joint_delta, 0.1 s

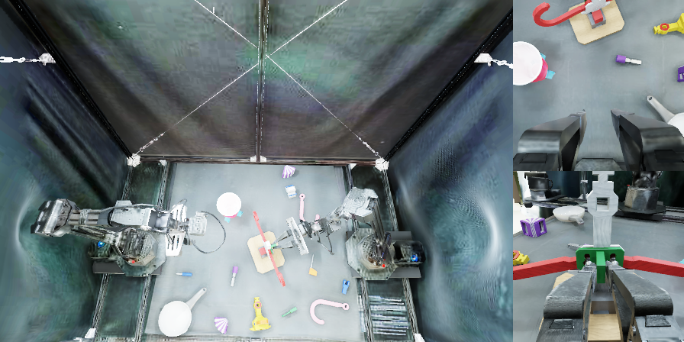R joints -28 28 57 -50 -87 3, 16 -70 85, -39 92 -2, 92 39 1, 7. L joints -4 -33 19 2 80 -4, -4 211 300, 0 -39 -92, -100 0 0, 23. Camera -219 16 1240, 44 -1 -90, 1 -100 1

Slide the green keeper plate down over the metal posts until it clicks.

R488515509488488489493
